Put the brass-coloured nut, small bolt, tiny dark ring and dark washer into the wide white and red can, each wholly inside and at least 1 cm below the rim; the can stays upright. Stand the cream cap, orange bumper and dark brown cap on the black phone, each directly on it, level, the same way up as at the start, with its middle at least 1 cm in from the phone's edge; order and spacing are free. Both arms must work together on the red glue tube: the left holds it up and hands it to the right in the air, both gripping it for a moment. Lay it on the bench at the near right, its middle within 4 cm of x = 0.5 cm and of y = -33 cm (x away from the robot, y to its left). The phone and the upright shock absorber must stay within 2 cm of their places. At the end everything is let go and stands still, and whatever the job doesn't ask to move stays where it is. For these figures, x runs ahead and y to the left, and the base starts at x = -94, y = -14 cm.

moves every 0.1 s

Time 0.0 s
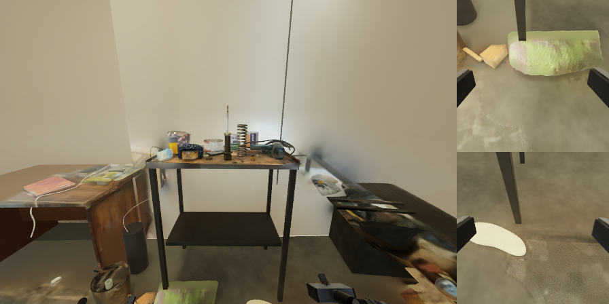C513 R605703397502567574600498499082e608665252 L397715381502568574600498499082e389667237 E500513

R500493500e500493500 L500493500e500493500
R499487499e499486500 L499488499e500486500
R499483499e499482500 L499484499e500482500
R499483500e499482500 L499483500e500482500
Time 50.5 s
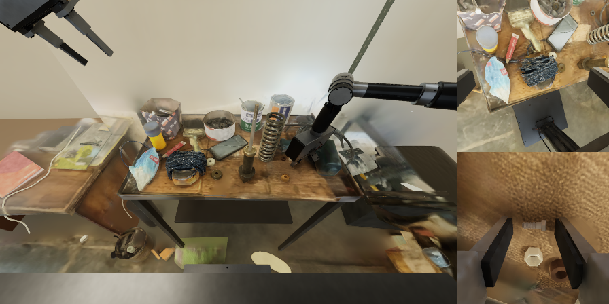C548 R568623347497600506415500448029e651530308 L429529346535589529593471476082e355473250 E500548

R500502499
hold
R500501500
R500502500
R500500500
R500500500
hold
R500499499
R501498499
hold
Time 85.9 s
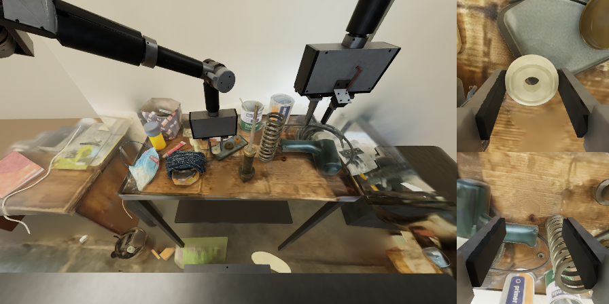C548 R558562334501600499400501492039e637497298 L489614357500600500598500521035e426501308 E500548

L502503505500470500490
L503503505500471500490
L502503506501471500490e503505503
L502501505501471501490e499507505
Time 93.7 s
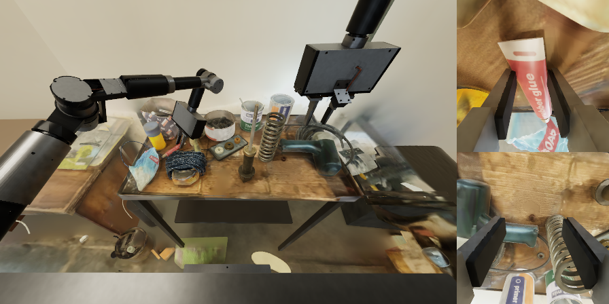C548 R558562334501600499400501492039e637497298 L447622370458586472567509426022e423539324 E500548

L500500500500500500490
L500500500500500500490
L502496501
L504491503
L508485505
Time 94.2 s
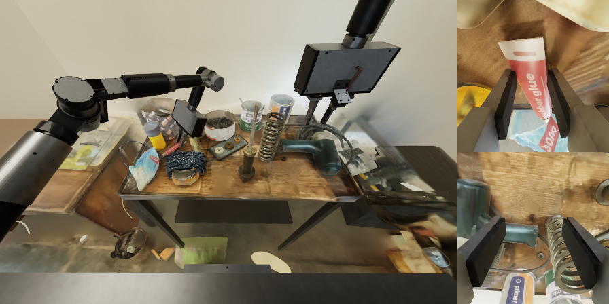C548 R558562334501600499400501492039e637497298 L448619371458587472567509426022e425539324 E500548

L511480506
L507488504
L502498501
hold
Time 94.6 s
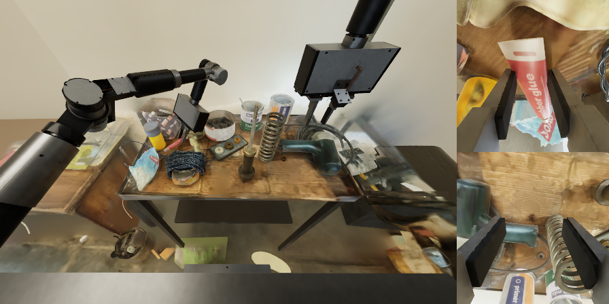C548 R558562334501600499400501492039e637497298 L450615373458587472567509426022e430539323 E500548

hold
L504490502500499500490
L508480505501498500490
R489499503501499501500 L512470502504490498490
R478497505 L515461498506482496490
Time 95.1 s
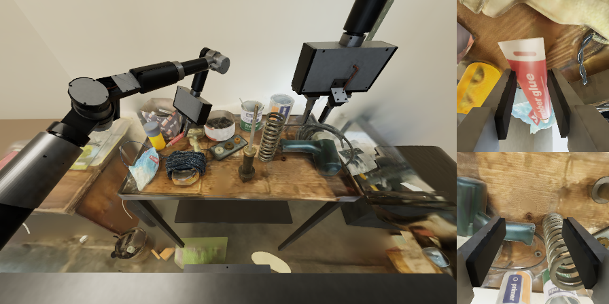C548 R555561334500600500400500491039e634496299 L454606373463588471575510435022e433537321 E500548

R464495508500497500500 L522456491508478495490
R453494511500496501500 L528456484508475495490
R446493512501496501500 L530455480506475495490
R443493512502495500500 L532456479506474495490
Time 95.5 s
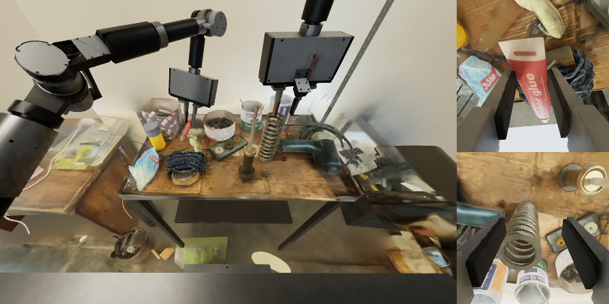C548 R534558340499600501401499486039e616495305 L466587366481593470595509470022e427523319 E500548

R440494509503493501500 L532456478504474495490
R439495506503492501500 L530455479503474495490
R439496501504491501500 L527461482502477496490
R438496498505491501500 L523466484501480496490
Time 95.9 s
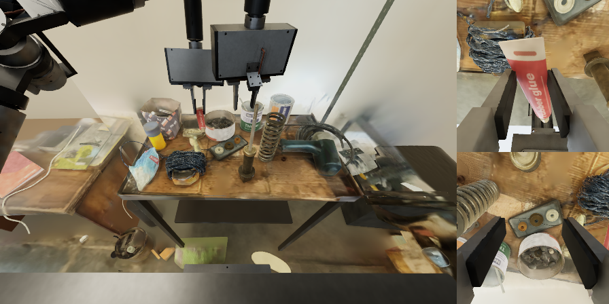C548 R511556342497600506403499476039e595495307 L478571358497595469600504504022e422511315 E500548

R446496497505492500500 L517476489500485497490
R452496497505493500500 L511483492500490498490
R466500498504495500500 L506492496500495499490
R478505499502497501500 L501497499
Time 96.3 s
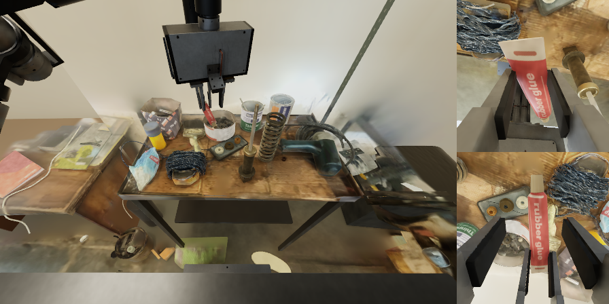C548 R491556341495599512406500466039e577496305 L484564354506595470598501521022e420506312 E500548

R490504500
Le498505503
Le497505503
hold
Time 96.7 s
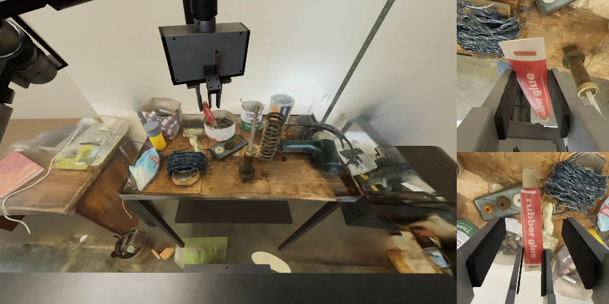C548 R489556341494599513406499465039e576497305 L484564354506595470598500521021e420507313 E500548

hold
hold
hold
R501506500500500499500
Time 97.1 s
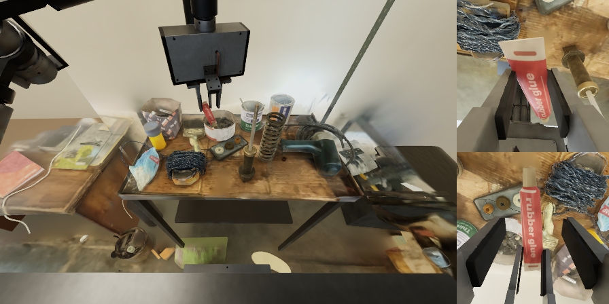C548 R489556341495599513406500465039e576497305 L484564354506595470598500521021e420507313 E500548

R502513501
R501517502
R501519502
R501516502
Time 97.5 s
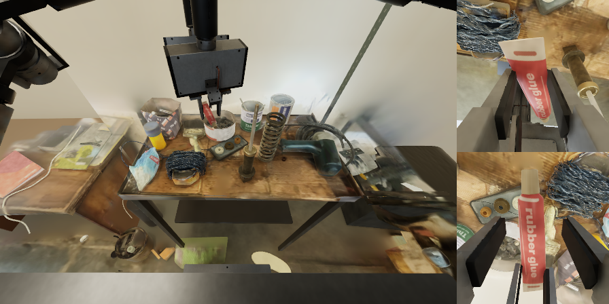C548 R489564342495599513407500464039e577499307 L484564354506595470598500521021e420508313 E500548

R500513501
R500510501
R500507501
R500503501500500499468
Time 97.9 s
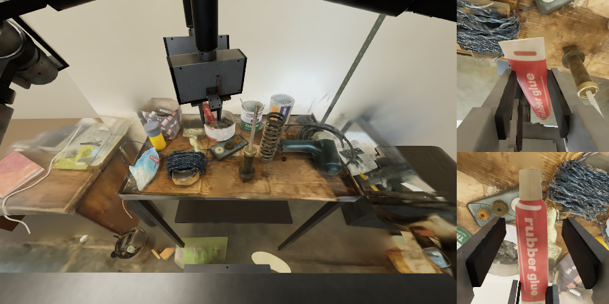C548 R489567342495599513406500465029e577501308 L484564354506595470598500521021e420508313 E500548

R500500500500500499468
R499499500500500500490
R500500500500500500490e501503503
R500500500500500500490e501503503
